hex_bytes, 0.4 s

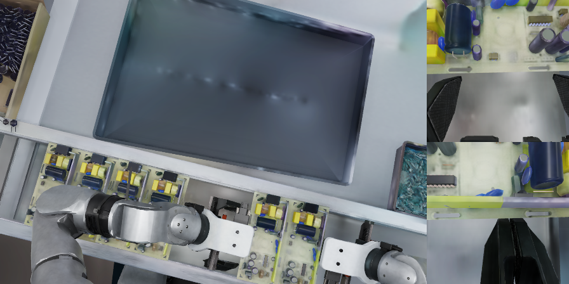R 192 800 -35, -53 81 23, 24 -11 96, 0. L 48 795 -24, 64 75 -16, -24 0 -97, 82. Camera 851, 0 98 18, 100 0 0

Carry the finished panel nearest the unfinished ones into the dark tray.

83E84179F7F67FF800FFF8537CD7A48077FC803000
